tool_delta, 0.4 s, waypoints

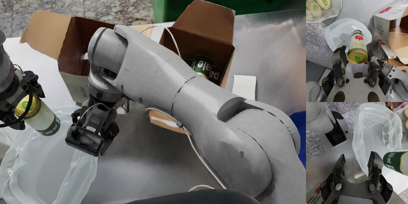R -152 703 154, -33 72 -61, -92 -11 37, 70. L -257 589 211, -1 100 0, 57 1 82, 61. Camera 912, 0 94 35, 100 0 0

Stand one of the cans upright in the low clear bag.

R498502507505499497499 L500501499500500500471
